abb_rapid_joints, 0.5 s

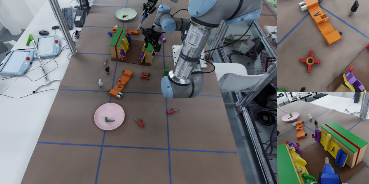R joints 27 -96 122 -27 89 35, 378 -227 240, 46 62 -64, 71 -69 -15, 26. L joints -19 -125 -122 -62 -86 -114, 339 145 177, 26 16 -95, 61 -79 3, 87. Camera 377 1112 1026, 3 -58 -82, -100 -4 0
T_ROB_R: MoveAbsJ [26.9,-95.8,122.0,-27.3,88.6,34.7], vmax, fine, tool0;
T_ROB_R: g_MoveTo 26.3;
T_ROB_L: MoveAbsJ [-18.6,-125.2,-121.6,-62.4,-85.6,-114.4], vmax, fine, tool0;
T_ROB_L: g_MoveTo 87.1;

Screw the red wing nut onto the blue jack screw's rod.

T_ROB_R: g_MoveTo 0.0;
T_ROB_L: MoveAbsJ [-13.8,-120.5,-123.1,-62.5,-76.9,-116.7], vmax, fine, tool0;
T_ROB_L: g_MoveTo 87.6;
